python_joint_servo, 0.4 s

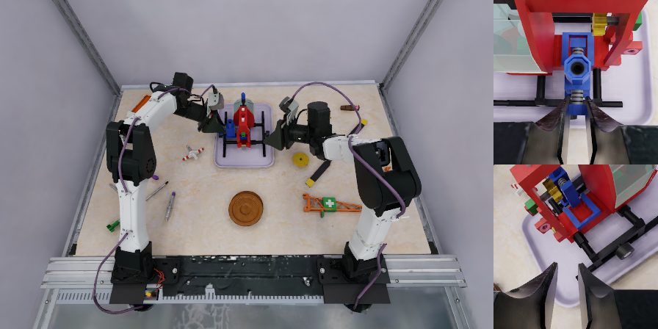R joints 14 108 58 22 -47 -1, 412 -72 100, 40 86 -32, 80 -50 -34, 24. L joints -11 134 113 -51 57 69, 469 90 88, 1 -86 -51, -100 -1 1, 16. Camera -114 -18 855, 49 2 -87, 0 -100 -2
right.servo_j([0.244, 1.883, 1.010, 0.386, -0.822, -0.015])
right.gripper.move(0.024)
left.servo_j([-0.184, 2.336, 1.976, -0.895, 0.997, 1.203])
left.gripper.move(0.016)

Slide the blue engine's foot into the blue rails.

right.gripper.move(0.023)
left.servo_j([-0.204, 2.332, 1.961, -0.854, 0.989, 1.170])
left.gripper.move(0.000)
